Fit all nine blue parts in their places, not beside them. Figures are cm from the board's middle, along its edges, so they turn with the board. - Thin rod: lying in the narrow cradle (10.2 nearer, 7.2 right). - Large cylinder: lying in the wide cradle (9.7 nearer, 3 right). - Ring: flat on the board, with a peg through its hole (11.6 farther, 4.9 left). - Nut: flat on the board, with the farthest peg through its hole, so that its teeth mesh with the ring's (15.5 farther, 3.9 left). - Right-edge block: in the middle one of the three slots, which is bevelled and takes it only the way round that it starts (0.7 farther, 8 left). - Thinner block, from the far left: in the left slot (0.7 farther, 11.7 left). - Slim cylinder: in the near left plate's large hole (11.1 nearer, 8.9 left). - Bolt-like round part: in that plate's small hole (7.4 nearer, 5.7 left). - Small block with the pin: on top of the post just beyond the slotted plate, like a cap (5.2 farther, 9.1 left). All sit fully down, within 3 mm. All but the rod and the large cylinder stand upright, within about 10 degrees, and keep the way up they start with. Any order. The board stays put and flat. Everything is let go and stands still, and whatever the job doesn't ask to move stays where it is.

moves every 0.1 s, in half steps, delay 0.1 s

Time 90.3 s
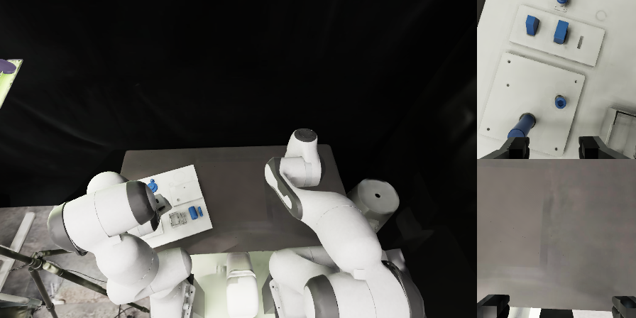C555 R552726380501600501600499508078e558642264 L406784361499600501578500563049e425637309

L622490534498392498518
L618490538498390498506
L614490540496388498500
L613496542496388498500
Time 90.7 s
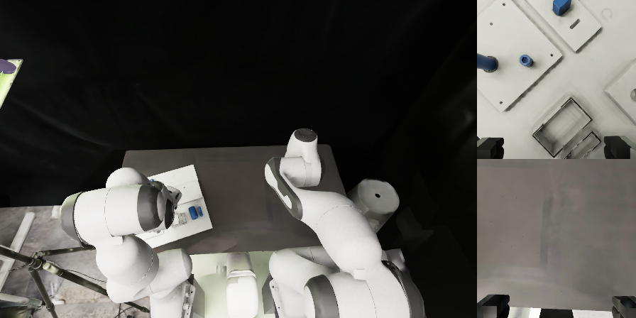C555 R552726380501600501600499508078e558642264 L424783367500600502535498594077e430637310

L613502542494390498500
L602522537494402500500
L592540534494412500500
L565544524492434499500
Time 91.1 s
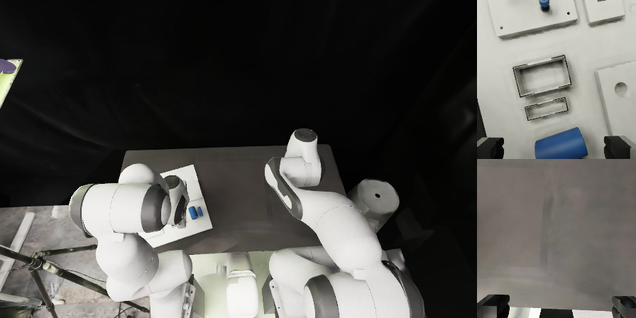C555 R552726380501600501600499508078e558642264 L439783373500600503486497599077e433638313

L541544517494454500500
L519534511496472500500
L506522506498484502500
L502510504500492502500
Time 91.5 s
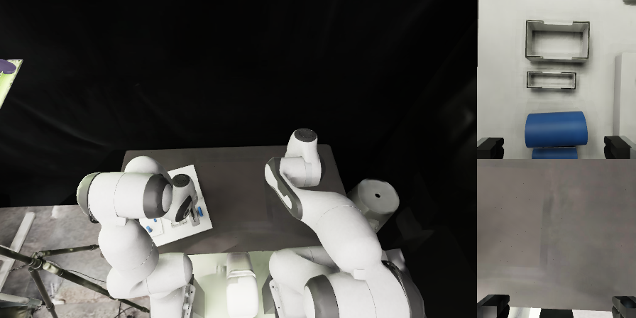C555 R552726380501600501600499508078e558642264 L446788375501600500464500593077e432640322

hold
hold
hold
hold
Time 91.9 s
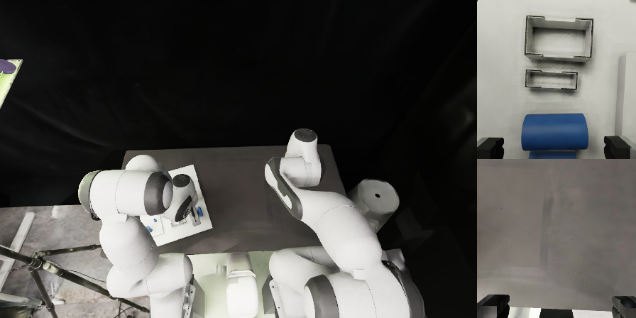C555 R552726380501600501600499508078e558642264 L446789376501600500462500593077e432641324

hold
hold
hold
hold
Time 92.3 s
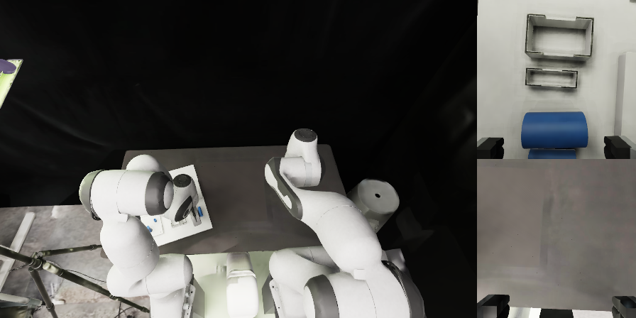C555 R552726380501600501600499508078e558642264 L446789376500600500462500592077e432641324

hold
L498504500
L500512500
L500518500
L502526500
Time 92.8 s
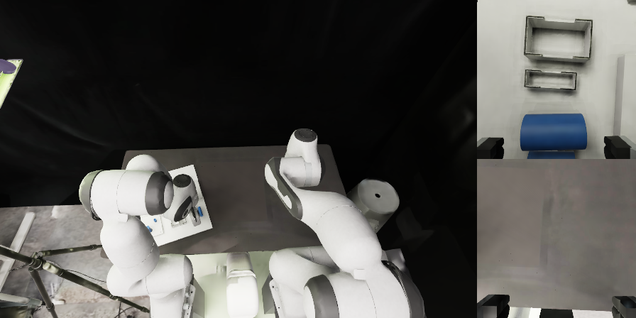C555 R552726380501600501600499508078e558642264 L446790376499600501462499592077e432642324

L504526500
L504526502
L504520504
L504516504
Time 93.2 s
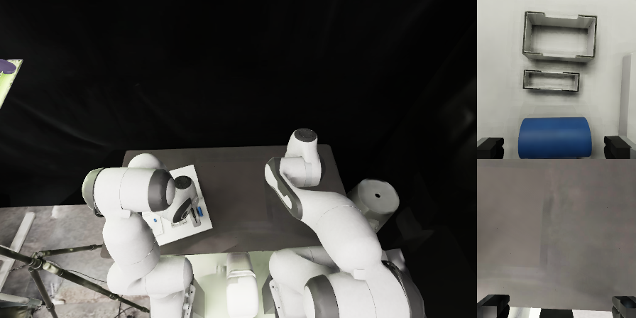C555 R552726380501600501600499508078e558642264 L446792376499600501462499592077e433643327

L502512504
L502510502
L502508502
L504508502
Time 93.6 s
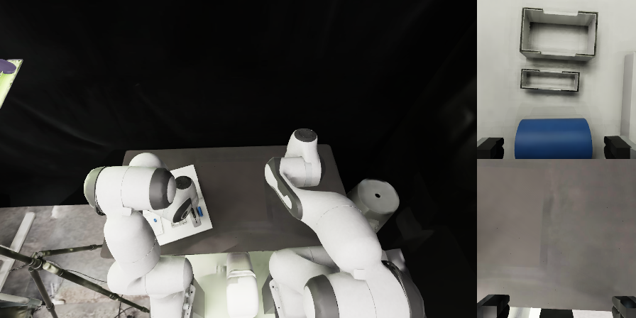C555 R552726380501600501600499508078e558642264 L446793376499600501462499592077e433643328

L504506502498498498495
L502506500498498500495
L502504500498498500491
L502502500500498500491
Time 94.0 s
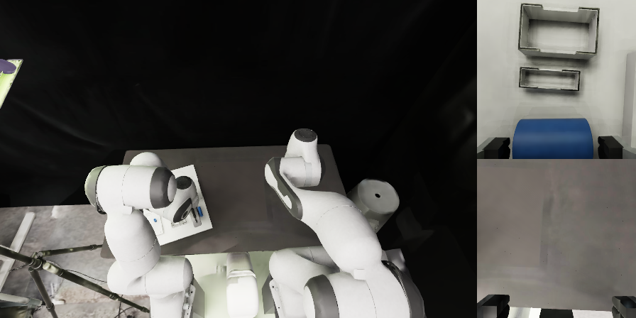C555 R552726380501600501600499508078e558642264 L446794376500600500461500592068e433644329

L500500500500500500495
L500498500500500500491
L500498500500500500491
L500498500500500500491
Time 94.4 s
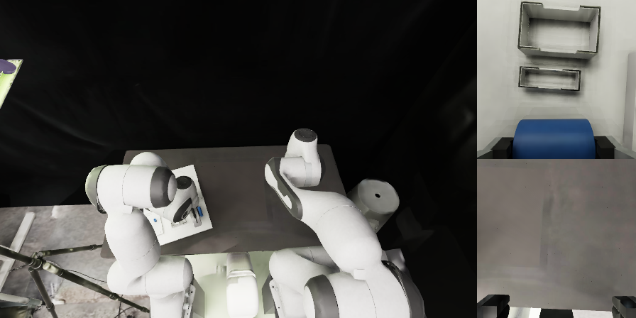C555 R552726380501600501600499508078e558642264 L446794376500600500461500592058e433644330

L500498500500500500495
L500498498500500500495
L500500498500500500495
L500500498500500500506
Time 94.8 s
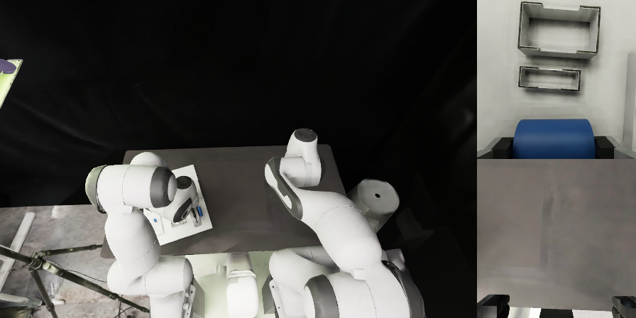C555 R552726380501600501600499508078e558642264 L446794376500600500461500592058e433644330

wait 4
L500492498
L500482498
L494456496
L486428493
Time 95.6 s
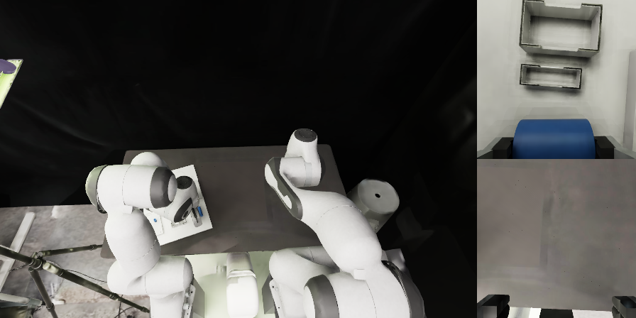C555 R552726380501600501600499508078e558642264 L447794376500600500460500592058e433644329

L447424482500506502500
L412428468500510504500
L379450452500514506500
L364468441500514506500
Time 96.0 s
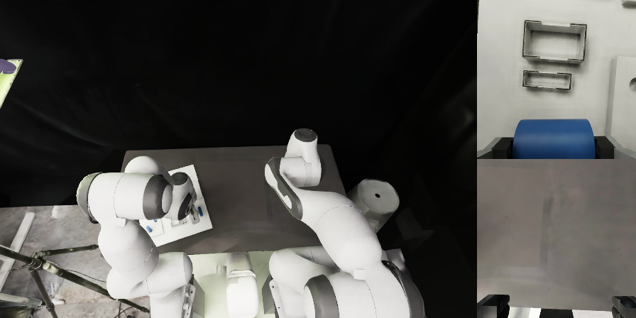C555 R552726380501600501600499508078e558642264 L443786376502600501461500592058e432640320

L383486446498514504500
L405498454498512504500
L440508470498508502500
L467516482500506502500
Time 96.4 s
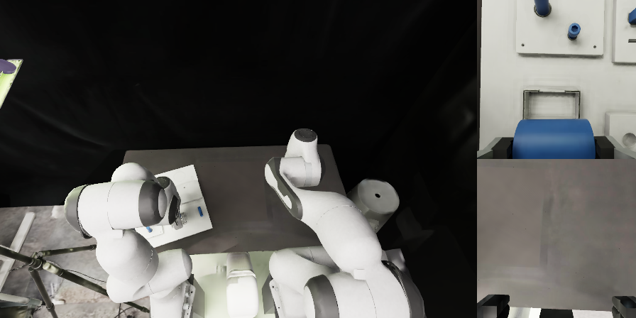C555 R552726380501600501600499508078e558642264 L427785370501600500465501594058e430638314

L481514491502506502500
L488516493
L490512493
L492510495
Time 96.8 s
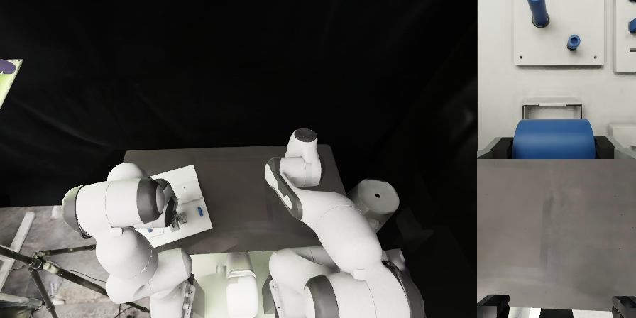C555 R552726380501600501600499508078e558642264 L425786369500600500468500595058e428638315

L494506496
L494504498
L494502498
L494502498
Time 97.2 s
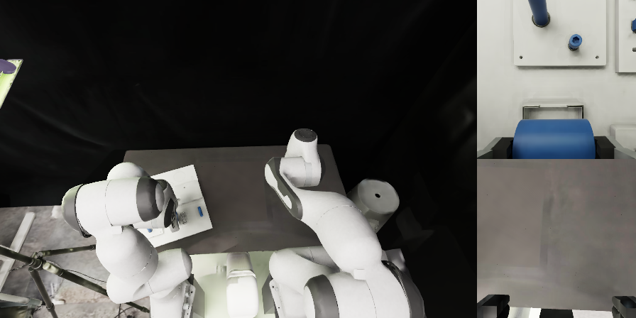C555 R552726380501600501600499508078e558642264 L425787369500600500468500595058e428638316

L494502498
L494502498
L494502498
L496502498
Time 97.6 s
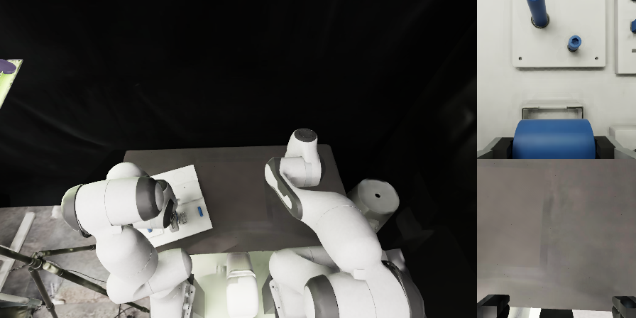C555 R552726380501600501600499508078e558642264 L424787369500600500468500595058e427638316

hold
hold
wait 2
L500502500
L500506498
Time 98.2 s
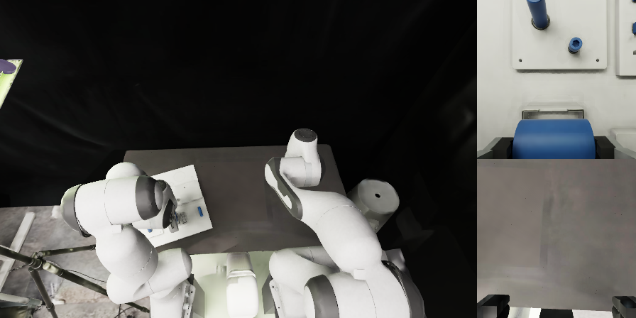C555 R552726380501600501600499508078e558642264 L424787368500600500468500595058e427639317

L500508498
L502510498
L504510500
L506510502
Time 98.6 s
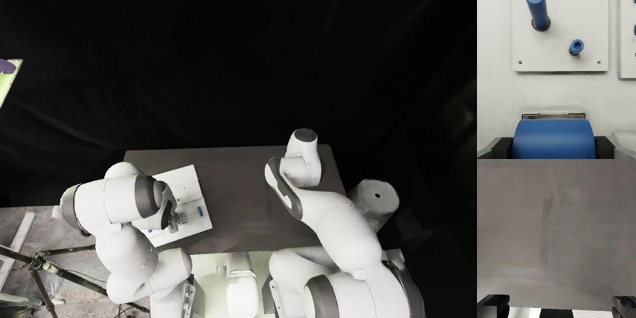C555 R552726380501600501600499508078e558642264 L423788368500600501468499595058e426639317

L508510503
L508510505
L508508507
L508506507
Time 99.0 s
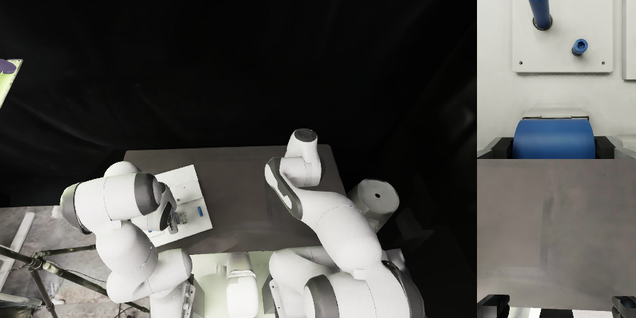C555 R552726380501600501600499508078e558642264 L423789367500600501468499595058e425640319

L507504509
L507502509
L505502508
L505502508
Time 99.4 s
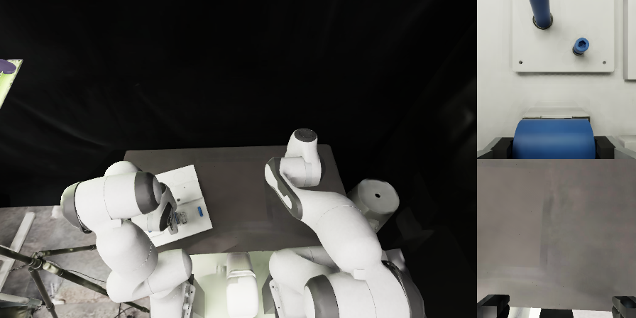C555 R552726380501600501600499508078e558642264 L423790367500600501468499595058e425640320

L506502506
L504502506
hold
hold
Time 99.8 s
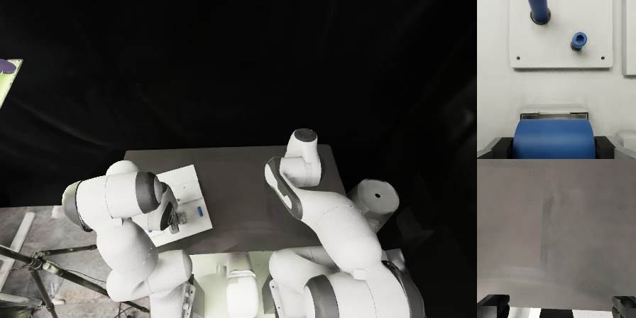C555 R552726380501600501600499508078e558642264 L424790368500600501468499595058e426640320

hold
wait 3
L498502498
L498506500
L498508500
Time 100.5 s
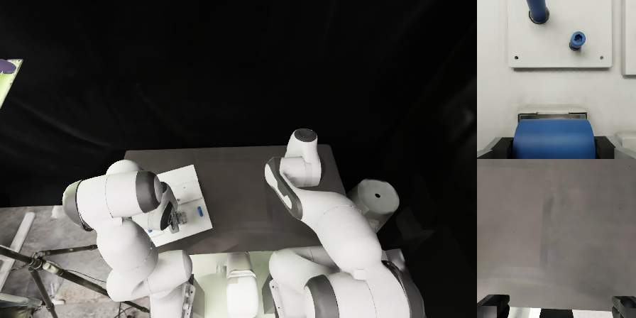C555 R552726380501600501600499508078e558642264 L424790368500600501468499595058e426640321

L500510500
L502512502
L504512502
L504512502
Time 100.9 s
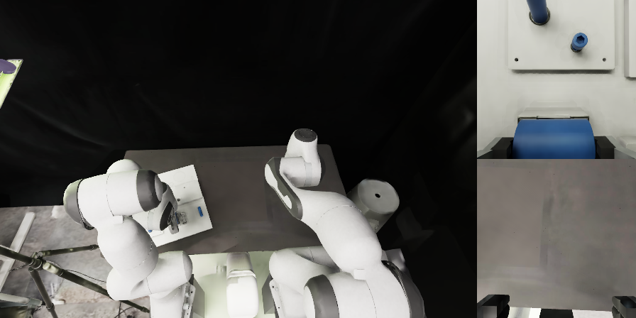C555 R552726380501600501600499508078e558642264 L424791368500600500468500595058e426641322

L502514502
L502514502
L500514502
L500512502
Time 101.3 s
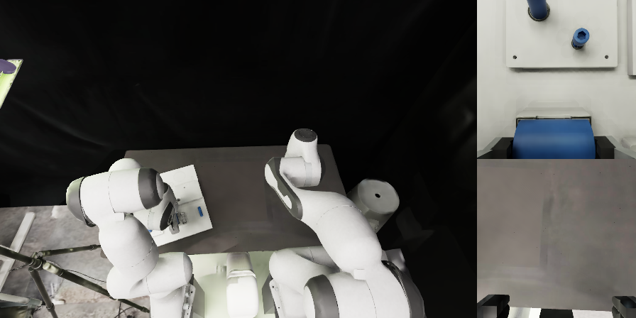C555 R552726380501600501600499508078e558642264 L424793368499600499468501595058e426642324

L500508502
L500506502
L500504502
hold
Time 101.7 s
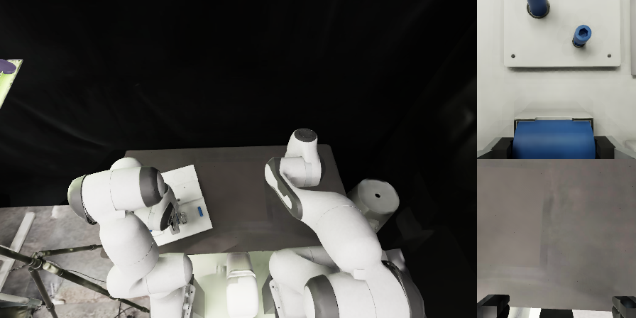C555 R552726380501600501600499508078e558642264 L424794368499600499468501595058e426642326

hold
hold
hold
L500500500500502500514
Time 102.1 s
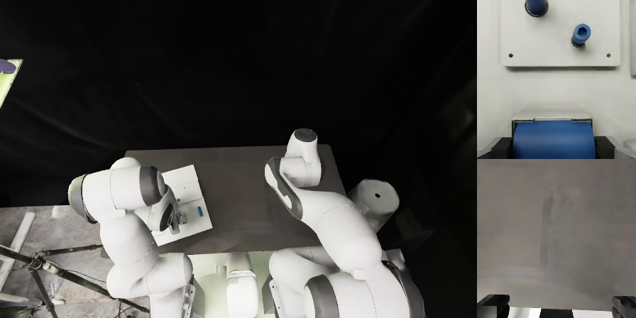C555 R552726380501600501600499508078e558642264 L424794368500600500468500595058e426643326

L500500500500502500511
L500500500500502500508
hold
hold
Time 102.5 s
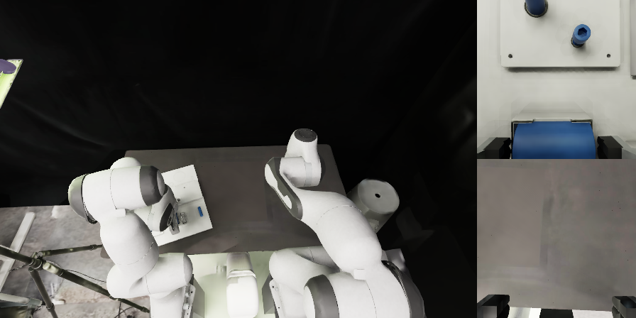C555 R552726380501600501600499508078e558642264 L424794368500600500468500595066e425643327

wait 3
L502488500
L502478500
L506456502
L508436503
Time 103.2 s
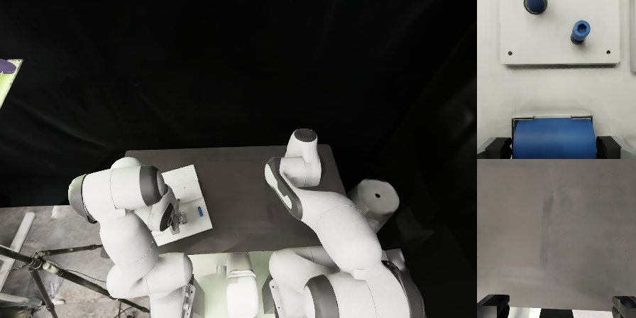C555 R552726380501600501600499508078e558642264 L425794369500600501469500595066e426642326

L532440508498496502500
L555448512
L593472518498496504500
L623492526496492502500
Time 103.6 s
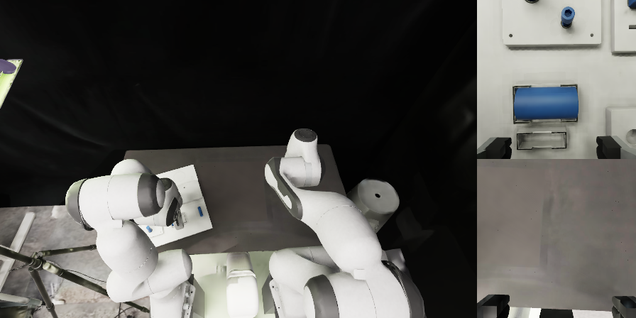C555 R552726380501600501600499508078e558642264 L431788373501600502469498595066e428640320

L628520531494492502500
L624542534494492502500
L586550526492494501500
L549550519492494501500
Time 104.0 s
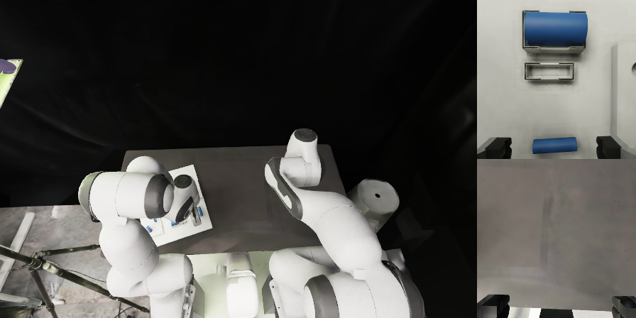C555 R552726380501600501600499508078e558642264 L450788376501600503468498595066e433641323

L515536513494494502500
L499522510496494502500
L493508508
L496502506
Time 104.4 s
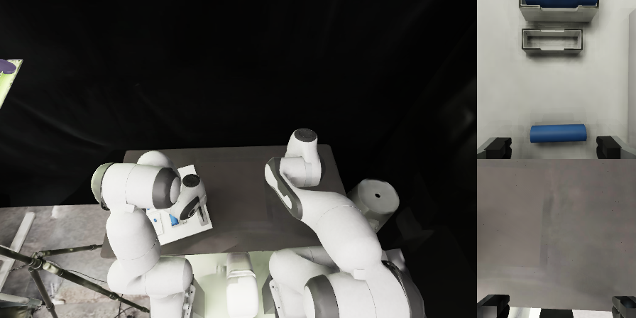C555 R552726380501600501600499508078e558642264 L455794378501600500467501594066e435645331

L498498504
hold
hold
hold
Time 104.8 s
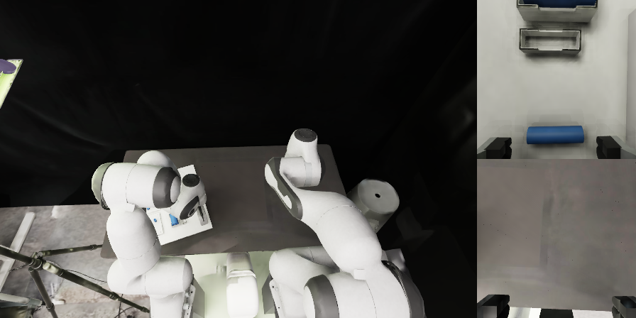C555 R552726380501600501600499508078e558642264 L454794378501600500466500594066e435645331

hold
hold
hold
L500510500
L500522500
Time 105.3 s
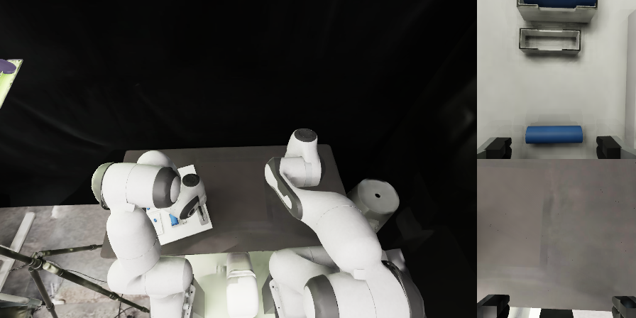C555 R552726380501600501600499508078e558642264 L454794379500600500465500594066e435645331

L500524500
L504524502
L504518502
L504514504
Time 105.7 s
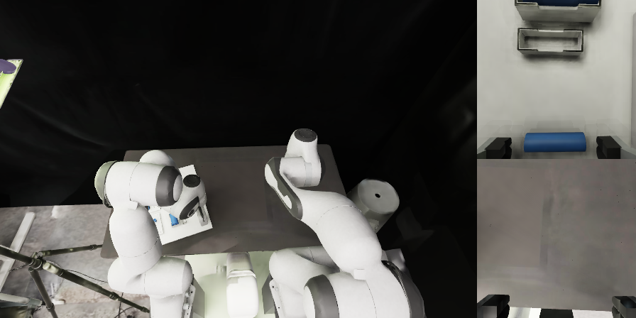C555 R552726380501600501600499508078e558642264 L454796378499600499465501594066e436646333

L504510504
L504506504
L504506502
L504504502
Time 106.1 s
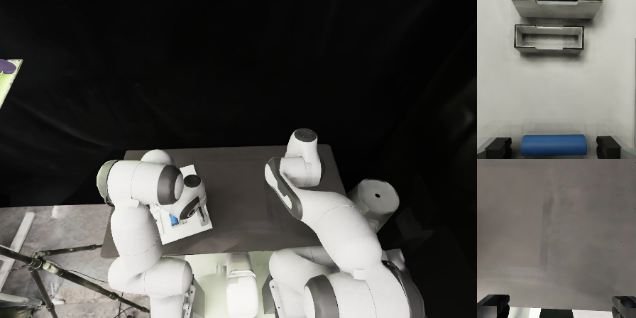C555 R552726380501600501600499508078e558642264 L454797378499600499465501594066e437647334

L504504500
hold
L500502500502500500495
L500500500502500500495
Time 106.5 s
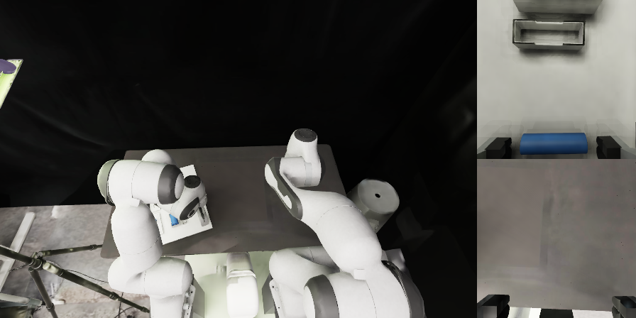C555 R552726380501600501600499508078e558642264 L454798379500600499465500594065e437647335

L500500500500500500491
L500498500500500500491
L500498500500500500491
L500498498500500500491
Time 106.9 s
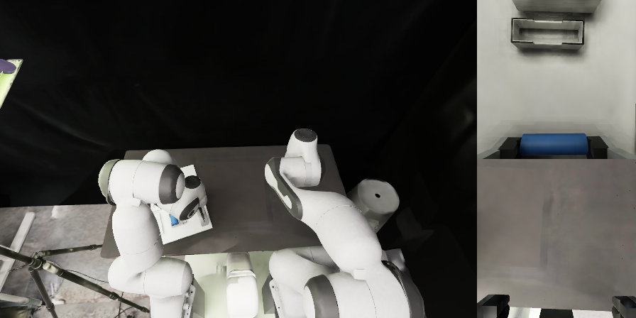C555 R552726380501600501600499508078e558642264 L454798379500600500465500594049e437648335

L500498498500500500495
L500498498500500500495
L500500498500500500495
L500502498500500500506
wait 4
L500492498
L500484498
L494458496
L490432493
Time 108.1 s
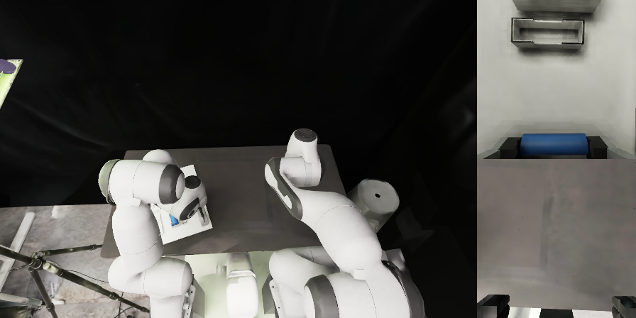C555 R552726380501600501600499508078e558642264 L455798379500600500465500594049e437647335

L457426481
L424428469
L391448453498506504500
L376468442498508504500
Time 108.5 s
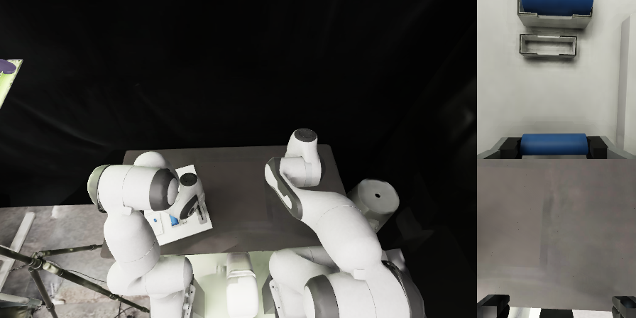C555 R552726380501600501600499508078e558642264 L452791378502600501464500593049e434643328

L391490445498508504500
L415506454498506504500
L450514471
L475520484
